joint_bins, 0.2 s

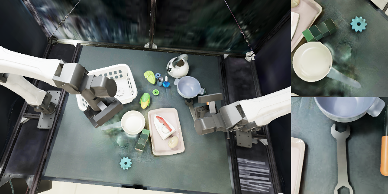R joints 22 78 45 -55 29 91, -20 -261 62, 46 18 -87, 28 -96 -5, 43. L joints -8 88 76 -56 17 36, -46 158 160, -31 -35 -89, -73 68 -1, 73. Camera -259 -10 832, 41 2 -91, 9 -100 2

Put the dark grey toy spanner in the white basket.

109 132 120 151 127 104 152 96 160 146 133 101 68 252
